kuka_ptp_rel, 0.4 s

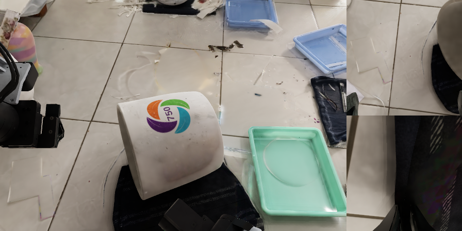R joints 50 73 33 -41 7 -55, 148 -58 30, 19 3 -98, 95 24 19, 12. L joints 13 79 99 -84 6 11, 280 248 310, 45 0 -89, 1 -100 1, 98. Camera 3 2 702, 63 0 -78, 0 -100 0

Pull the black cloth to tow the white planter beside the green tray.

R: PTP_REL {A1 4.33, A2 0.91, A3 0.17, A4 -1.31, A5 -4.25, A6 6.13}
R: GRIP(0.0)
L: GRIP(98.2)
